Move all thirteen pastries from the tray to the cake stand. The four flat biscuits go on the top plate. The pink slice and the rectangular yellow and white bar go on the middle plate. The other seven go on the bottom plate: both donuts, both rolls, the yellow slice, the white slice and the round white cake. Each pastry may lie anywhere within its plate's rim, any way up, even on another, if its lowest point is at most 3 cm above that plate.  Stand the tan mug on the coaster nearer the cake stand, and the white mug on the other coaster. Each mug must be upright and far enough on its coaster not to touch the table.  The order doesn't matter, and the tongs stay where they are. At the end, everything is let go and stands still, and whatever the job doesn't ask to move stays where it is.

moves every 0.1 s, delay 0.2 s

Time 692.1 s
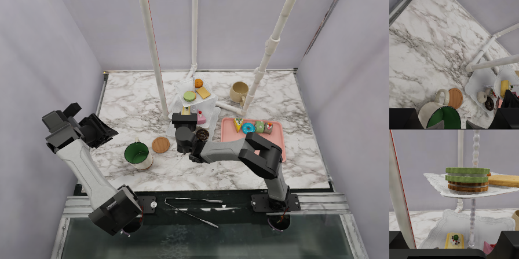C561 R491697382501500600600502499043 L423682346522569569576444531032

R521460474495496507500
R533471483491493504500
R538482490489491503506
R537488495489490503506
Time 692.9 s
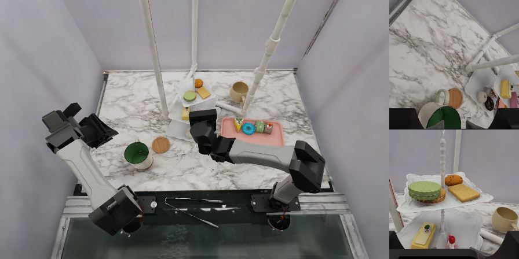C561 R509688372492519598599493510049 L423682346522569569576444531032

R526495497491487499507
R529498496490484496507
R526500496492486495500
R525499497493484496500
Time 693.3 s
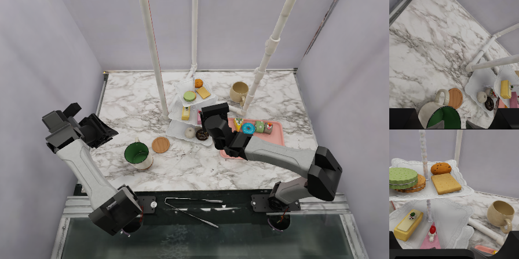C561 R521690372485532593597489520054 L423682346522569569576444531032

R527502496492481494500
R524503496493483494500
R524501497493481495507
R525503497493479494507
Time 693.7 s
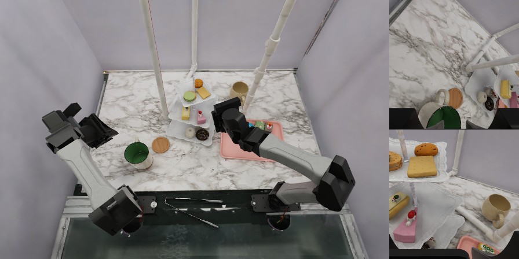C561 R533693374478543587594485531056 L423682346522569569576444531032

R522502497494482495505
R521502497495479495511
R523503498495476495511
R520500498497480496506
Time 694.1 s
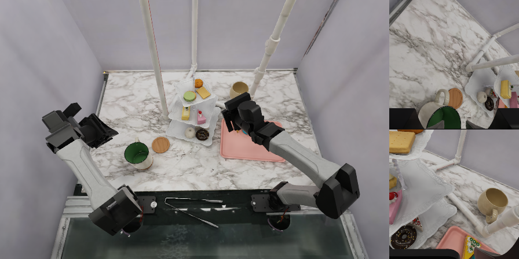C561 R543697375470553579588482545066 L423682346522569569576444531032

R519498499498477497500
R522499500497475497500
R518496502498479498500
R516494508501477498500
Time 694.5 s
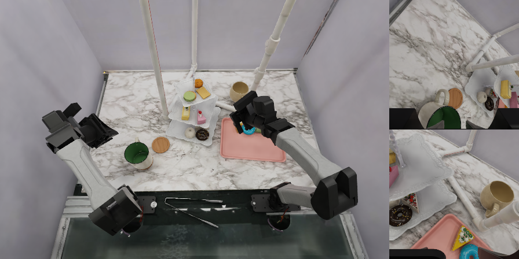C561 R553702376462563568578483560075 L423682346522569569576444531032

R518491512502474499500
R517489513503478499500
R518490515505476499500
R521491517506474500500
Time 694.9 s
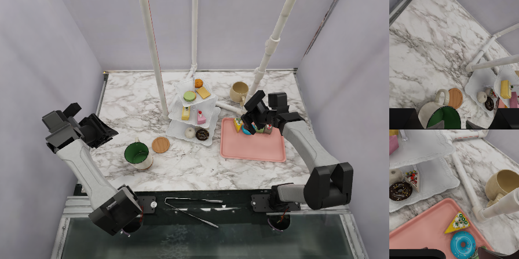C561 R564707376453570554566487574075 L423682346522569569576444531032

R521490518507477500500
R523492521508476499500
R524492522509475499500
R526493525511477498500
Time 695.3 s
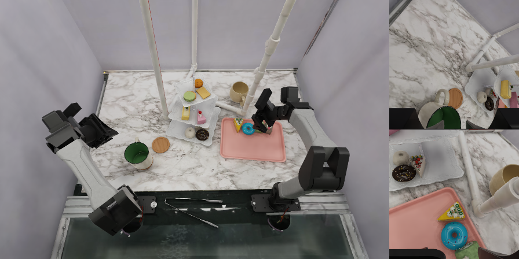C561 R572710379444572540550492586075 L423682346522569569576444531032

R529496522510478499500
R530497518508478500500
R526496518509481500500
R523499516508483501500
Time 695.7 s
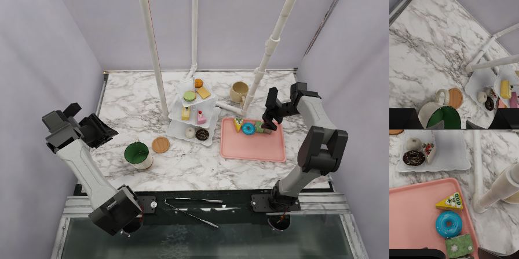C561 R581713382436572525533496594075 L423682346522569569576444531032

R517499511505485502500
R516501509503487503500
R513500509504490502500
R506499509505493500500
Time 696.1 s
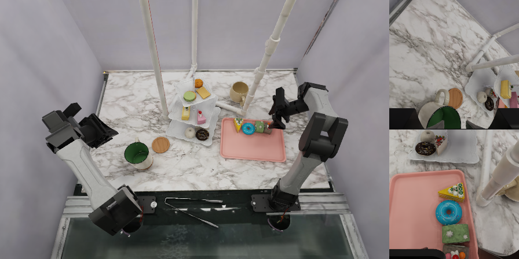C561 R589717383430570513518500598075 L423682346522569569576444531032

R500498508505496499500
R497498506504498499500
R496500504
R495502502501500500500
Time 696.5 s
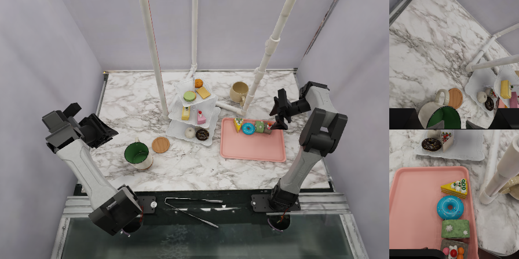C561 R591719383428569509513500599075 L423682346522569569576444531032

R493504499
R492503499
R492500499
R493498499
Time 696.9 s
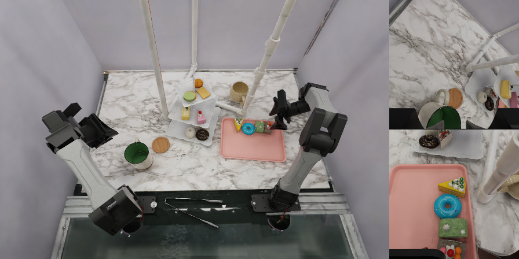C561 R591721384429569511513498599075 L423682346522569569576444531032

R494496500
R494496500
R494496500
R494496500
R496496500
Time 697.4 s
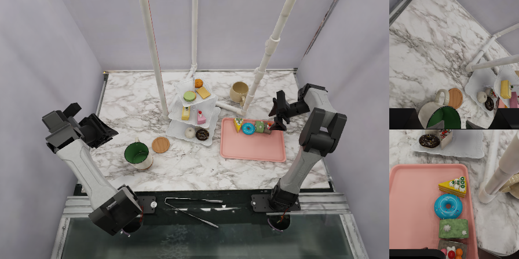C561 R590722384428569510513498599075 L423682346522569569576444531032

R498496500
R499496500
R499496500
R500496501
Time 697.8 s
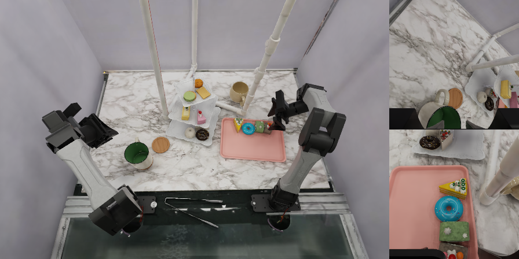C561 R589722384428569510513499599075 L423682346522569569576444531032

R500497501
R500497501
R500497501
R500497500
R500497500
R500499500
hold
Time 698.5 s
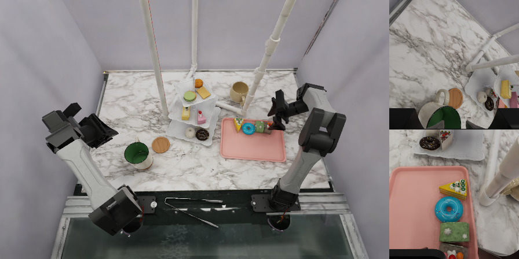C561 R589721384428569510513498599075 L423682346522569569576444531032

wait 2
R493510502498499500500
R488517503
R486520501497499501500
R487522498496500502500
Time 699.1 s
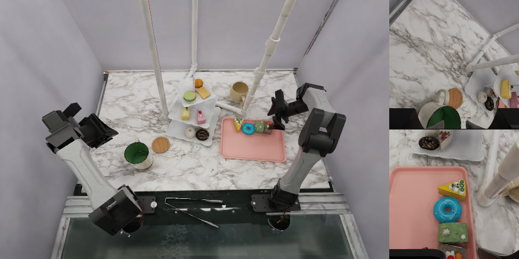C561 R588721385429569511512497599075 L423682346522569569576444531032

R491521498496501501500
R492521498496501501500
R493519497496501501500
R494517498496500501500
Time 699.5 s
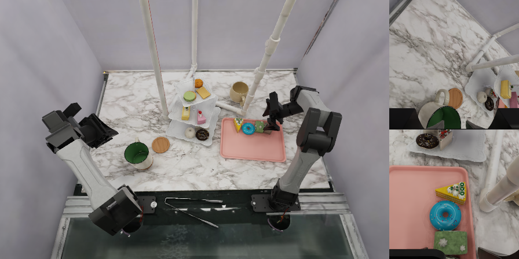C561 R584726386429569511511495599075 L423682346522569569576444531032

R495516497496500501500
R495517498496500501500
R495519498496500501500
R496517497496501501500
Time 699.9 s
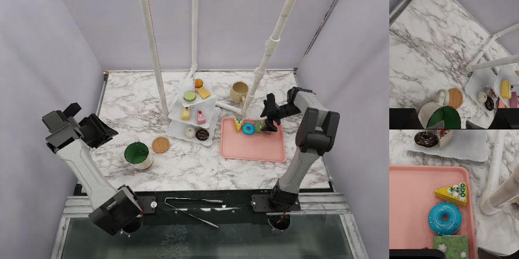C561 R582728386429569511510495599075 L423682346522569569576444531032

R497516496495501501500
R498514495495501501500
R499512497495500501500
R499512497496500501500
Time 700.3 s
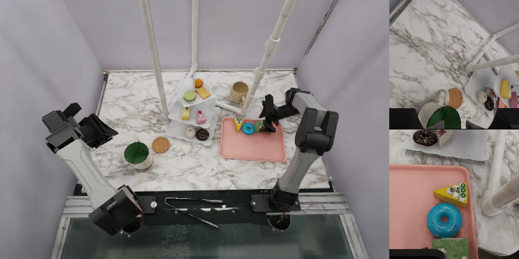C561 R581730386429569511511495599075 L423682346522569569576444531032

R500511497496500501500
R500510498496500501500
R500506499
R500502500
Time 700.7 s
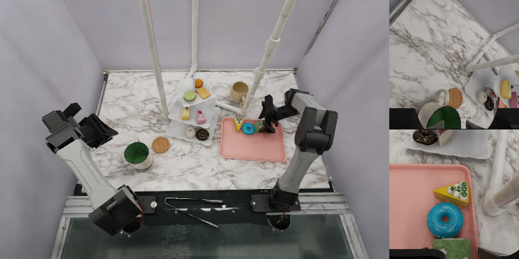C561 R581732386428569510511497599075 L423682346522569569576444531032

R501499501
R501498502
R501498502
R501498502
R501498502
R501498503
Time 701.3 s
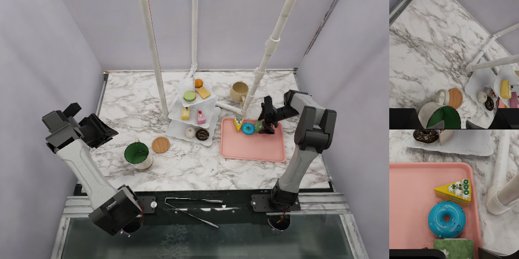C561 R581733385428569508511499599075 L423682346522569569576444531032

R501498502
R501499502
hold
hold
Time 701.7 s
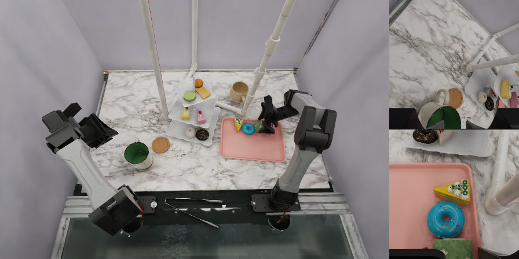C561 R581733386428569509511499599075 L423682346522569569576444531032

R500500500500500500495
R500500500500500500495
R501485507505500499490
R503470514510500498490
R502467513509500498490
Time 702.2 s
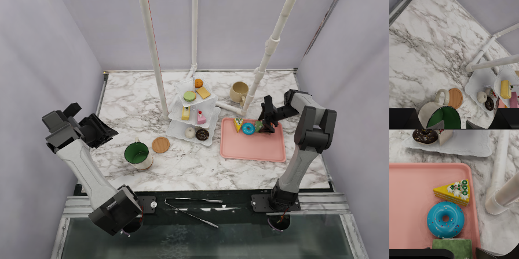C561 R581733386428569509511499599066 L423682346522569569576444531032

R500466509507500499490
R499464504505501499495
R497463502503501499490
R492465491499505496490
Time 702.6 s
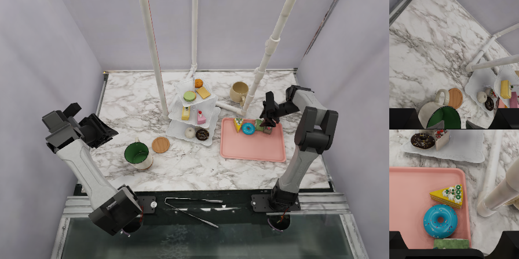C561 R582727389428569511511495599046 L423682346522569569576444531032

R488468482497509494490
R480477471495516491490
R476490463494522490490
R483499467492519492492
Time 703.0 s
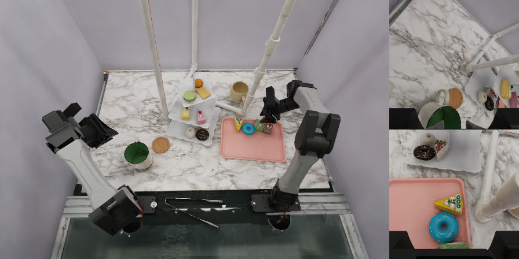C561 R578718387430570514515495599027 L423682346522569569576444531032

R483504467490523493490
R481506472494526491492
R473505469495529491496
R470502470497532492495
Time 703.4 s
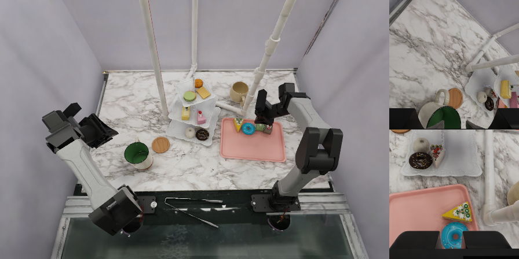C561 R570716380438575524531494595007 L423682346522569569576444531032

R472502474498535494500
R474504475498537495500
R488505482498530496500
R489504485500530498500
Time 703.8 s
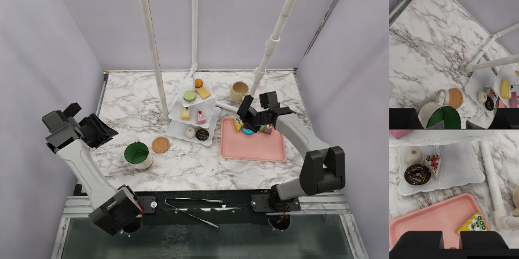C561 R556715373450577539550490586000 L423682346522569569576444531032

R484503487503530498500
R487501488503525498500
R484501490504525500500
R482501494505527500500
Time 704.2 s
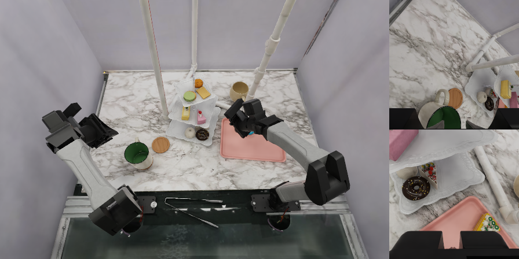C561 R546715368461578549568489573000 L423682346522569569576444531032

R483502494505524500500
R481501495506525501500
R477496499508526503500
R477492500509523504500
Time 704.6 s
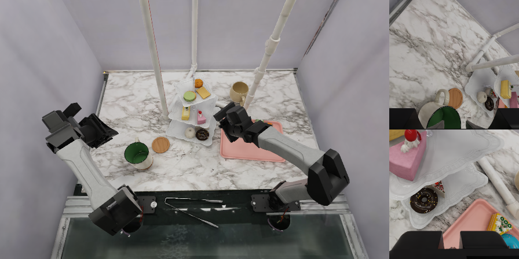C561 R537715365470576557579487559000 L423682346522569569576444531032

R473489501510524505500
R471489500511526505500
R478492500510522504500
R478494500510523505500
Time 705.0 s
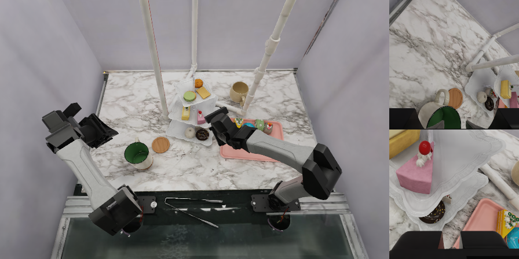C561 R527715362480573566589485544000 L423682346522569569576444531032

R475493502512524506500
R476492503511520506500
R474491504512520508500
R471490507514522508500
